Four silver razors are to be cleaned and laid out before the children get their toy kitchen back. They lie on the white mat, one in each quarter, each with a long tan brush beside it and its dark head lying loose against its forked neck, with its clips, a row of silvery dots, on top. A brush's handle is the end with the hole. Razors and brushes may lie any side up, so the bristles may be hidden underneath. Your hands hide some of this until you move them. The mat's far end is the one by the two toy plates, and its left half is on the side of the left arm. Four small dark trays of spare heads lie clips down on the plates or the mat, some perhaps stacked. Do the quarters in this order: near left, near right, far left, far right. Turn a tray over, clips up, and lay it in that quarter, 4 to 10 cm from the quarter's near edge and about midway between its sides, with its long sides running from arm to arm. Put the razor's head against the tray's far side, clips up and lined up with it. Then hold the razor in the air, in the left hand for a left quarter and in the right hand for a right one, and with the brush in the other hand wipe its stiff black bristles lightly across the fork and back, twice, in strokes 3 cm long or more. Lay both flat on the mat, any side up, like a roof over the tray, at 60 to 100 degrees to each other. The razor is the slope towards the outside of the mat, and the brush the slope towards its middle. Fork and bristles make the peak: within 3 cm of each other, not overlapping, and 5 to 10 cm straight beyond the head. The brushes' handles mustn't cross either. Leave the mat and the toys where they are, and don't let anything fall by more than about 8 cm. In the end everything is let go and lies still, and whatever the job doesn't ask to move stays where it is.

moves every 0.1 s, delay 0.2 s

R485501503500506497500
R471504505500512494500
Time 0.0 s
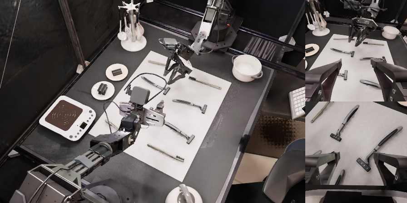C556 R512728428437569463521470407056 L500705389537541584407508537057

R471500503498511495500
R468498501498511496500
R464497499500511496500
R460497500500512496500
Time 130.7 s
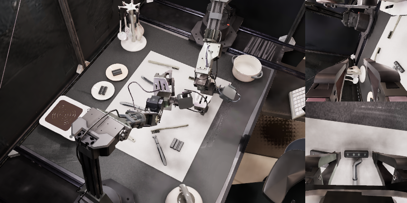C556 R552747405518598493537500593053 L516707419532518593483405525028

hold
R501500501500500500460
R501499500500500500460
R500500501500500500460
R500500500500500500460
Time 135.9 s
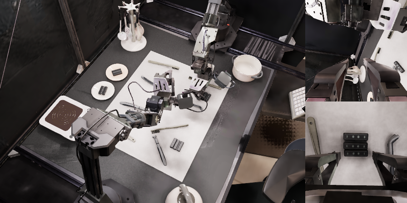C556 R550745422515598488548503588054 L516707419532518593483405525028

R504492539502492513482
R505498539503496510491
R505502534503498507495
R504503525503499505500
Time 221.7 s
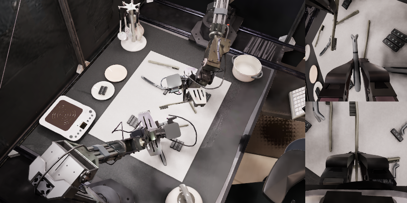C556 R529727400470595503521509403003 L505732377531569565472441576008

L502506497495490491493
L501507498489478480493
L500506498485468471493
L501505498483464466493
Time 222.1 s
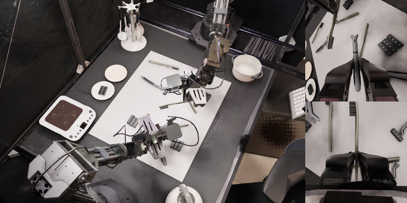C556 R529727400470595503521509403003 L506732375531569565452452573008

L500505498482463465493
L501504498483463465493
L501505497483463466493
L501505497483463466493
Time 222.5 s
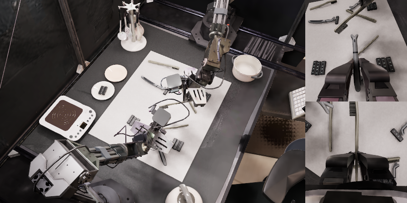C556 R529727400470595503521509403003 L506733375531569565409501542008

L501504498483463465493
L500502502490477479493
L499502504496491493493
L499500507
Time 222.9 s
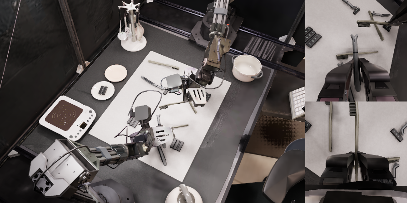C556 R529727400470595503521509403003 L506733374531569565411545495008

L499500508501498501493
L499500507
L500502503
L500502502
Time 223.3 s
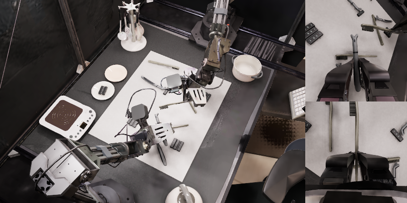C556 R529727400470595503521509403003 L506732376530569566412547491008

L501502501
L501502502
L501502501
hold
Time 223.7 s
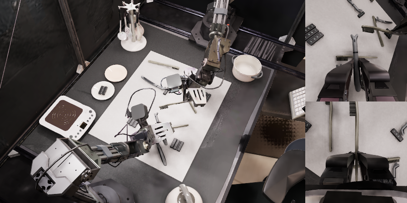C556 R529727400470595503521509403003 L506733377529569566412546491008

hold
hold
hold
hold
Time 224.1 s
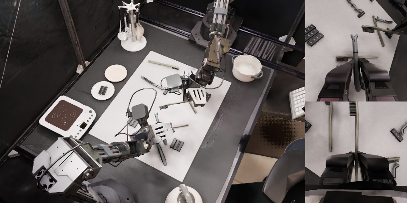C556 R529727400470595503521509403003 L506733377529569566411545492008

R491499496499502501498
R481496494497504501498
R483498492498503501498
R490502491
R499506491
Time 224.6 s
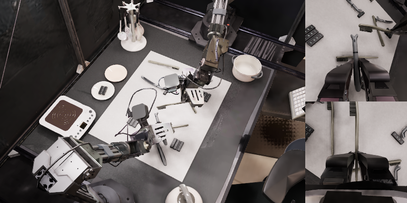C556 R525726399470595501518507402003 L506733377529569566411545492008

R502506490
R496504492499500500498
R490503493498502500498
R485501494498503501498
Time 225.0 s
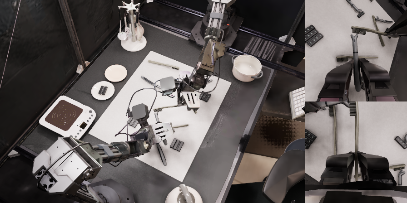C556 R524728396470595502517507402003 L506733377529569566411545492008

R481500493497503501498
R479501493498503501498
R479502492498503501498
R486496500498502501498
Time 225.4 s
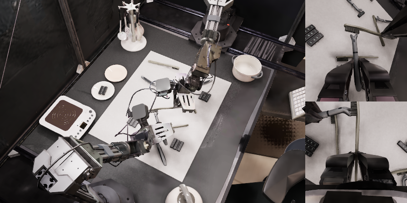C556 R518728394469595501512505401003 L506733377529569566411545492008

R493489510
R503488511
R512489511501498500498
R512496502501497500498
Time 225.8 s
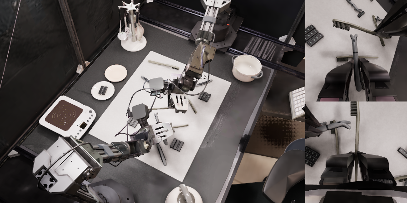C556 R515727395469595500510504401003 L506733377529569566411545492008

R510503495
R508505491
R507507489
R512501493500496500498
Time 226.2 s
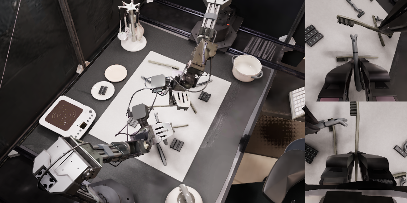C556 R516727395469595501511505401003 L506733377529569566411545492008

R519496498500495500498
R524496502501495500498
R526495504502494500498
R528495503502494499498
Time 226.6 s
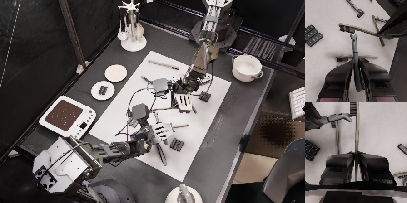C556 R519728395469595501513506401003 L506733377529569566411545492008

R528496504502494499498
R521493511501496499498
R513489517
R500491511499500500498
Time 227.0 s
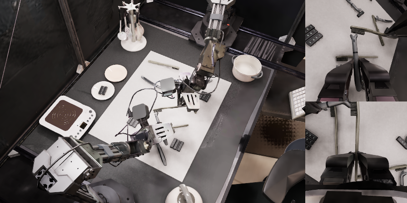C556 R525728396470595502518508402003 L506733377529569566411545493008

R491496503499502500498
R493503497
R496505492500500500498
R501507490
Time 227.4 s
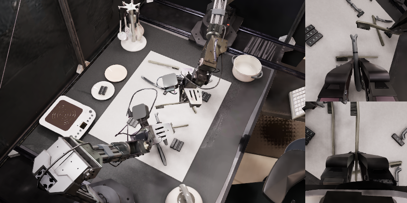C556 R524726398470595501517507402003 L506733377529569566411545492008

R503507490
R496505493
R490503495499501500498
R485501494498502500498
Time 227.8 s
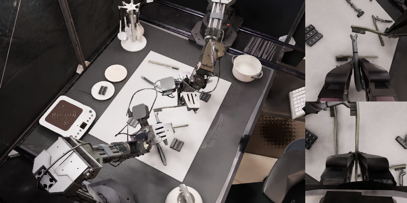C556 R524728396470595502516507402003 L506733377529569566411545492008

R481501494498503501498
R479501493498503501498
R480502492498503501498
R486495500
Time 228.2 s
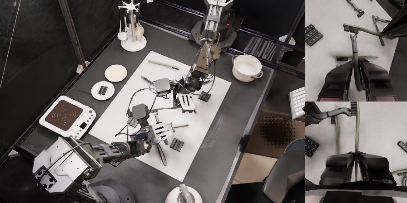C556 R518728394469595501512505401003 L506733377529569566411545492008

R493490510499501501498
R504488511500499500498
R512488511500497500498
R513497503
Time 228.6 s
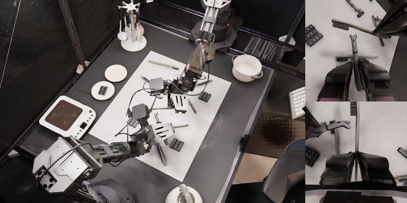C556 R515727395469595501510504401003 L506733377529569566411545492008

R510504494
R509505489
R508508488
R513501493500496500498
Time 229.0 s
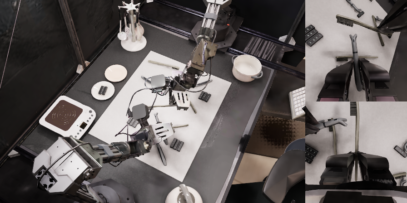C556 R516727395469595501511504401003 L506733377529569566411545492008

R519497499501495500498
R523495501501495500498
R527496503502494499498
R529496503502493499498
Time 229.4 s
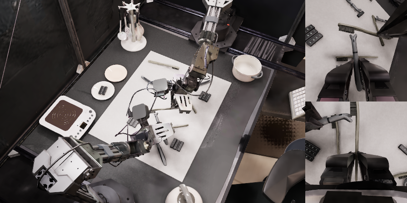C556 R518728394469595501513506401003 L506733377529569566411545493008

R530498503502493499498
R525494508501495500498
R520490511501496500498
R515488512500497500498
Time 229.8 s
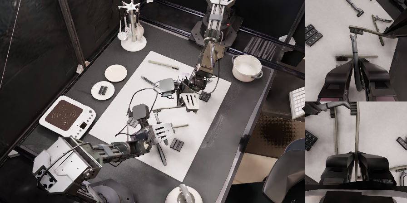C556 R525728396469595502518508402003 L506733377529569566411545493008

R510490513
R508492512
R507493509
R507494508
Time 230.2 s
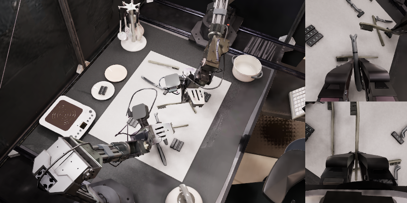C556 R528725400469595502519508402003 L506733377529569566411545492008

R506499504
R505502500
R505503498501498500498
R505504499
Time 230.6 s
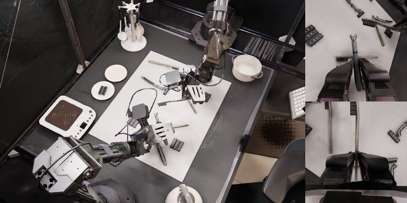C556 R528724401469595501519508402003 L506733377529569566411545492008

R505503499
R505503499
R505501499
R505501499
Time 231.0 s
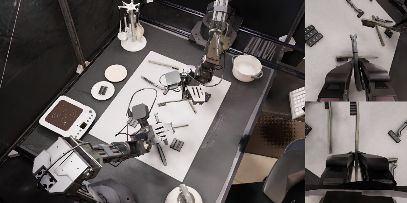C556 R528725401469595502520508402003 L506733377529569566411545492008

R505502499
R502501499
hold
hold
hold
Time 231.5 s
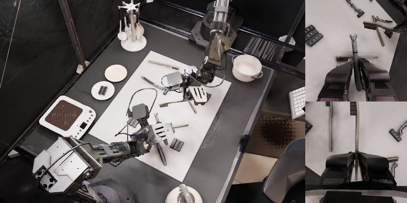C556 R529725401469595502521509403003 L506733377529569566411545492008

hold
R498494507498501500498 L491502500498504502493
R495491514498502500498 L482504499497507504493
R482493518497503500498 L473505502495504505493
R468499518496505500498 L471507503494502505493
R459504519497507500498 L473507503494501504493
R458507520498507500498 L473506504494499504493
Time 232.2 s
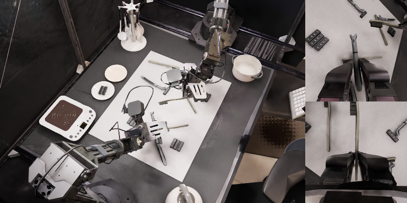C556 R526724404469595500520506402003 L499733378530573562409541495008

R460510520499505499498 L474504505494499504493
R461513519500505499498 L474503506495499505493
R472512515500504499498 L482501505496499504493
R471512515500504499498 L481503504495499506493
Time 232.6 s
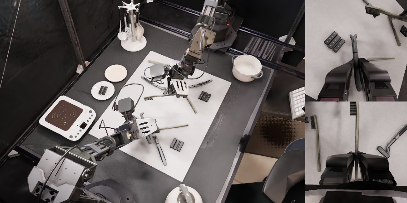C556 R512726409469595499514504401003 L489736379526578557407537491008

R467511514499504500498 L477505504494500509493
R460511516499505500498 L472506505493501511493
R470507513499505500498 L479505505495501508493
R470507512499504499498 L477504506495500509493
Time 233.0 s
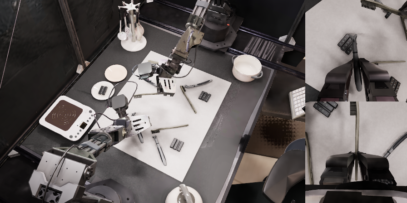C556 R501730413469595500511503401003 L482737381518584551405529486008

R467509511 L471503508493499512493
R470508509 L473502508494499510493
R480504507 L473501509495498511493
R491500502 L475501511495498511493
